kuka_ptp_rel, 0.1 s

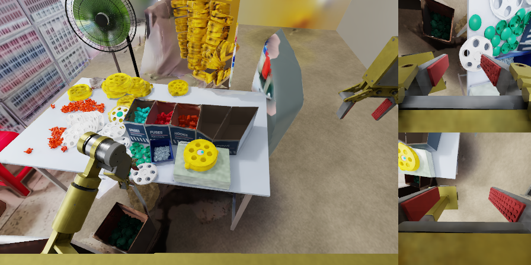R joints -19 69 -121 100 75 -142 -115, 425 -425 477, -1 1 -100, -4 -100 -1, 83. L joints -96 -106 120 -108 17 107 -105, 452 276 93, 23 -4 -97, 96 -14 24, 59. Torso joints 268. Base. Camera 60 0 831, 66 0 -75, 0 -100 1

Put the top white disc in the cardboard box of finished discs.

L: PTP_REL {A1 0.98, A2 2.06, A3 2.22, A4 0.74, A5 -0.99, A6 -2.71, A7 -3.66}
L: GRIP(58.5)
SET_base({forward 0.4, left -0.1, turn_left -0.01})
